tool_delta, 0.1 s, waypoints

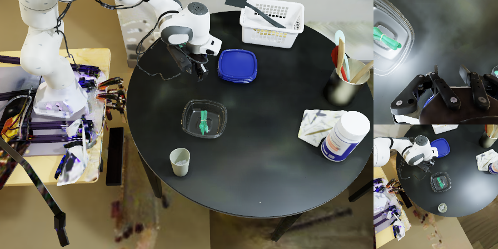R 35 1142 928, 0 100 -1, -47 1 88, 51. Camera 1241, 0 86 51, 100 1 0

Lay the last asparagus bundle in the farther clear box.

R525437500499500446499
